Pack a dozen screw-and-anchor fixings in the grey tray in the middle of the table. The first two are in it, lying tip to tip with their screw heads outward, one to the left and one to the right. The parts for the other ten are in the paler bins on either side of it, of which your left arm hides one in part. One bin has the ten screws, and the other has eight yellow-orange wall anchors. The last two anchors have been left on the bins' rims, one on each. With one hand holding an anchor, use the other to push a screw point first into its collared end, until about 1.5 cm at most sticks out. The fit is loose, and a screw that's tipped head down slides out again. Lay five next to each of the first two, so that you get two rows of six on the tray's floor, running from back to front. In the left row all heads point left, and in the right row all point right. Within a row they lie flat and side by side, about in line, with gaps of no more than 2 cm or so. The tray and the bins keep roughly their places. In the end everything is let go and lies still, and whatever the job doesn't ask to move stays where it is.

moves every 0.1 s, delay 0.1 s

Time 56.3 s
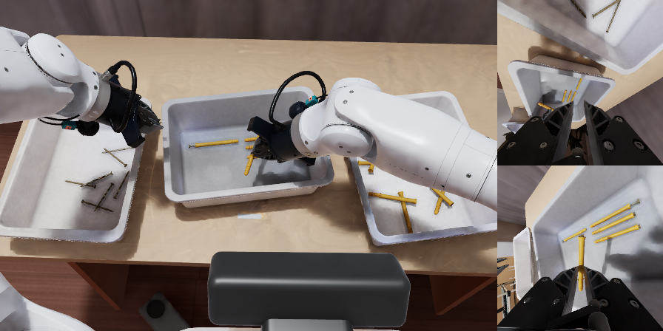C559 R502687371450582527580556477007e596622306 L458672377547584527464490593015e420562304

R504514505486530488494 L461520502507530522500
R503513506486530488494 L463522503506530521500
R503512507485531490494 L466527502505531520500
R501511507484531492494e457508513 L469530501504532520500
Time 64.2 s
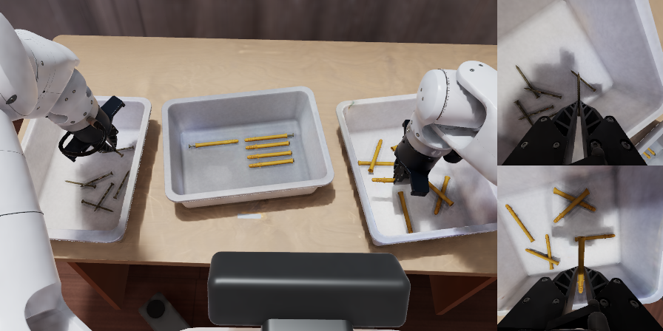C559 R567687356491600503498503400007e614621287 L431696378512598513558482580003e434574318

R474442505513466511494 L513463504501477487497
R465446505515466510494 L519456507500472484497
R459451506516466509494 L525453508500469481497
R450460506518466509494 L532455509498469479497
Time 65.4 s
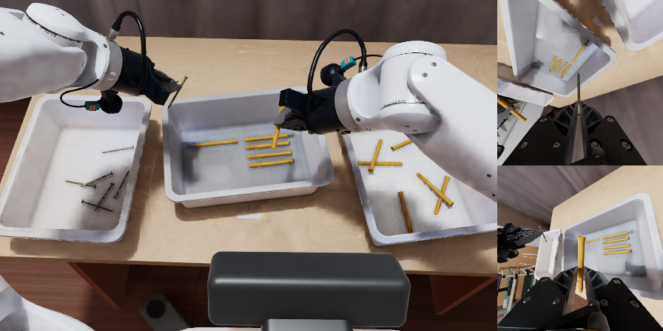C559 R508661366438572532578561513007e605629294 L472657388559571538433516573003e419562304

R470550496515483502494 L552497509485480474498
R477538499507492501494 L546504506487484478498
R481527501 L539509505489488481498
R487511502 L527515499494494490498
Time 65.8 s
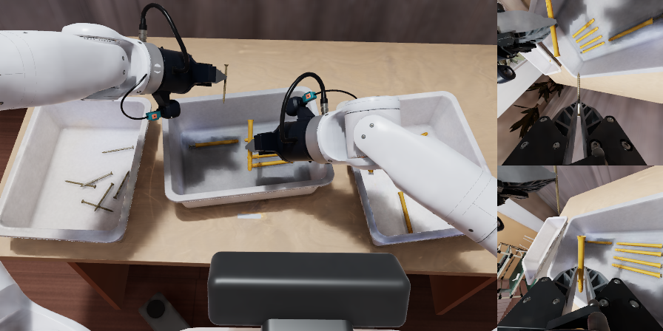C559 R497677367431565533572557539007e600638292 L491656392570557544428553545003e419570308

R494504499e498497504 L517518495
Re502495503 L510511493
L506506493
L503502496
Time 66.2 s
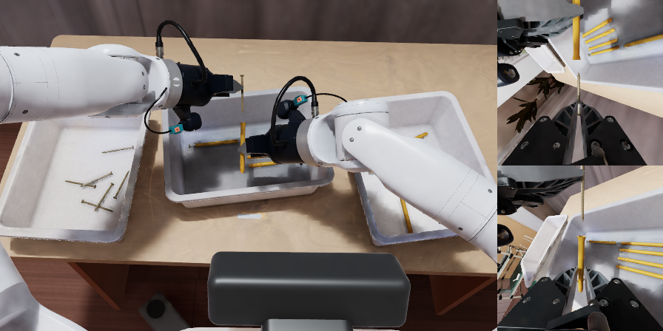C559 R495679367431565532572558539007e598638294 L496662391571554545430558541003e420575311

L502502496
L501501497e496504499
L501501498e496504499
hold
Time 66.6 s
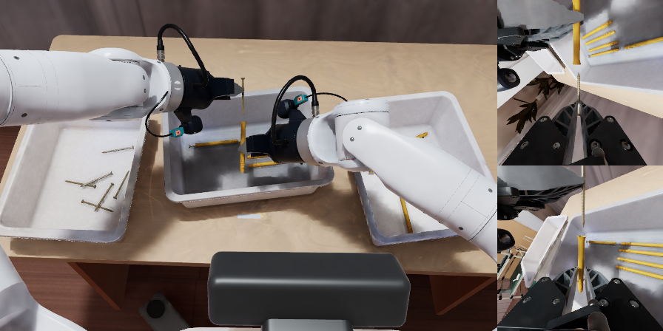C559 R495679367431564532572558539007e598638294 L496662390571554545430558541003e419575311

L502500499
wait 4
L500500498499501500497
L500500497499502501497
L500500497
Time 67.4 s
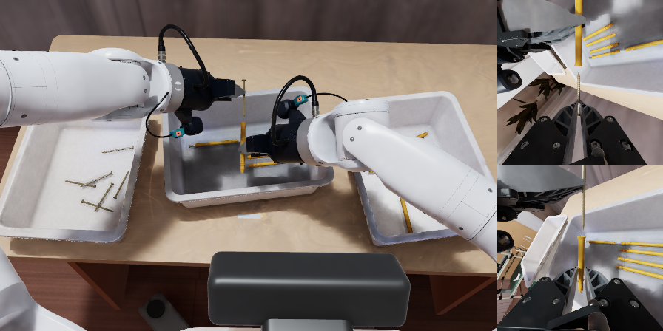C559 R495679367431565532572558539007e598638294 L497663389571555543430558541003e419575311

L499500497
L499502496
L499502498
L499502498
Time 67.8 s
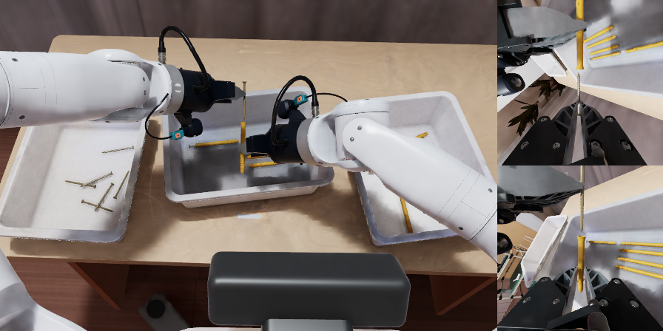C559 R495679367431565532572558539007e598638294 L497663388572555543430558542003e419575310

L499502497
L499503497
L499503497
L499503497
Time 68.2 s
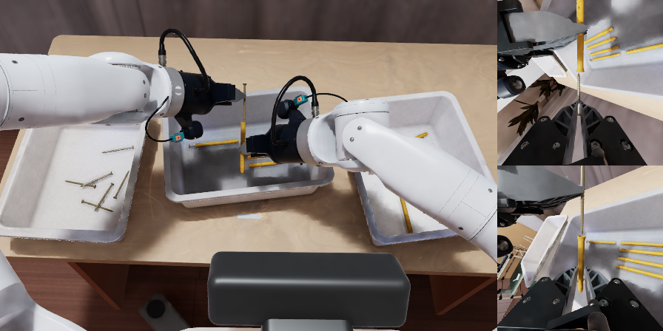C559 R495679367431565532572558539007e598638294 L497663387572555543430558542003e418575310

L498503496
L499503497
L499503497
L499503497
